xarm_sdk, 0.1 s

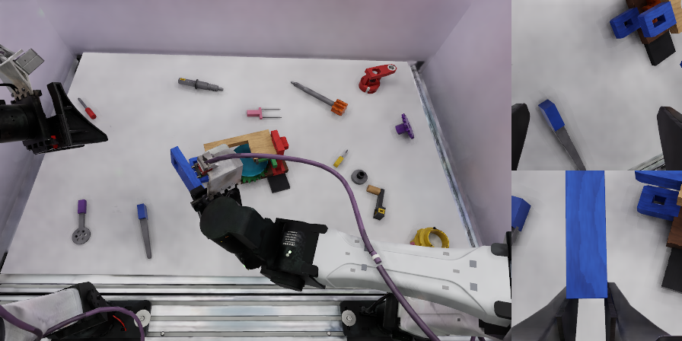R 204 88 170, 71 57 -41, 57 -81 -14, 16. L 304 304 236, 58 -51 -63, -16 -83 53, 75. Camera -2 3 704, 46 -3 -89, 0 -100 3
right.set_servo_cartesian([203.9, 87.7, 169.8, -160.9, -64.2, 18.0])
right.set_gripper_position(155)
left.set_servo_cartesian([304.4, 304.4, 236.3, 140.2, -34.4, 14.6])
left.set_gripper_position(731)

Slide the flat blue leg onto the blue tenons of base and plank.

right.set_servo_cartesian([223.2, 77.0, 195.9, -142.1, -69.0, 5.3])
right.set_gripper_position(0)
left.set_servo_cartesian([303.5, 267.8, 249.3, 131.7, -29.3, 15.3])
left.set_gripper_position(733)
